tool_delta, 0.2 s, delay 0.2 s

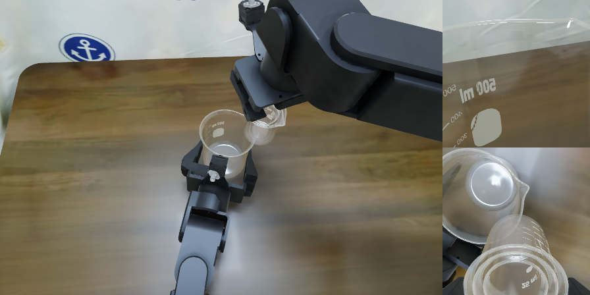R 81 376 242, -5 100 9, 91 1 40, 59. L 30 538 250, 22 11 97, 97 1 -22, 87. Camera 610, 4 91 42, 100 -4 0

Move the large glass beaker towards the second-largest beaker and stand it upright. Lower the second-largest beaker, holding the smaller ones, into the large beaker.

R496495499499500498489 L495551497496502500489
